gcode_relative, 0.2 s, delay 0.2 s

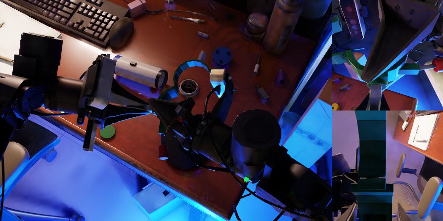R 289 30 361, 59 79 -15, 13 -28 -95, 40. L 292 58 354, -5 -97 -24, -98 9 -15, 10. Camera 2 -4 879, 48 4 -88, 2 -100 -3

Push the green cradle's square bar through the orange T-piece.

T1 G91 G1 X0.0 Y0.0 Z0.0 A0.0 B0.0 C0.0 S0.0
T2 G91 G1 X0.0 Y0.6 Z-0.5 A0.0 B0.0 C0.0 S0.0
